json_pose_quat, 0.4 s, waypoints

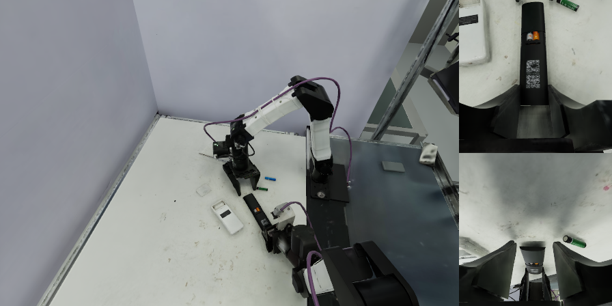R 276 -193 20, -9 8 -99, -83 -56 3, 51. L 173 -43 19, 53 -76 -38, -82 -58 1, 40. Camera 234 381 826, 12 -67 -73, -98 -19 1
{"right": {"position": [0.276, -0.193, 0.020], "rotation": [0.015, -0.881, 0.468, 0.061], "gripper": 0.051}, "left": {"position": [0.173, -0.043, 0.019], "rotation": [0.259, 0.740, -0.380, 0.492], "gripper": 0.040}}

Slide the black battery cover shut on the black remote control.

{"right": {"position": [0.278, -0.191, 0.020], "rotation": [0.024, -0.888, 0.455, 0.068], "gripper": 0.016}, "left": {"position": [0.169, -0.026, -0.006], "rotation": [0.227, 0.764, -0.392, 0.460], "gripper": 0.020}}
